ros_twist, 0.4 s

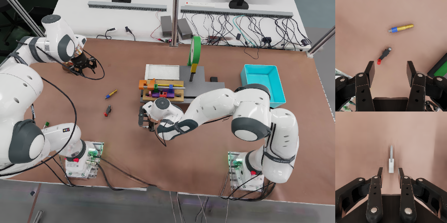R 201 113 50, -1 25 -97, 100 5 1, 30. L 396 461 320, 1 0 -100, 58 -81 1, 52. Camera -163 -22 1113, 41 2 -91, 7 -100 1

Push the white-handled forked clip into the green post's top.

right_twist: {linear: {x: 0.002, y: 0.000, z: -0.003}, angular: {x: 0.00, y: 0.00, z: 0.00}}
right_gripper: {position: 0.030}
left_twist: {linear: {x: 0.000, y: 0.000, z: 0.000}, angular: {x: 0.00, y: 0.00, z: 0.00}}
left_gripper: {position: 0.052}
